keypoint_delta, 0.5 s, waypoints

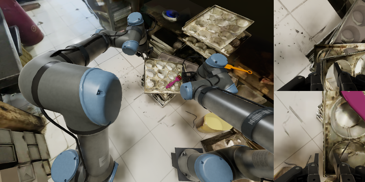R 327 689 351, -9 100 3, 1 -3 100, 27. L 54 620 591, 22 97 13, 98 -22 -2, 24. Camera 1005, -1 89 45, 100 1 0

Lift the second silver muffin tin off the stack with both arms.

R497512500499500496499500505 L495511500496502501505500501
